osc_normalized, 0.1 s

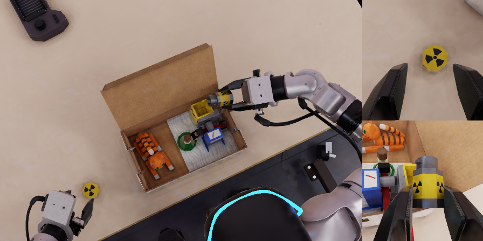R 293 -111 113, 31 82 -47, 95 -23 23, 30. L 231 257 52, 50 -48 -72, -68 -73 1, 49. Camera 123 67 918, 20 -9 -98, -41 -91 0

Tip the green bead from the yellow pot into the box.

[0.001, 0.002, -0.012, -0.073, 0.012, 0.002, 1.00, 0.003, 0.002, 0.004, -0.003, -0.004, 0.001, -0.21]
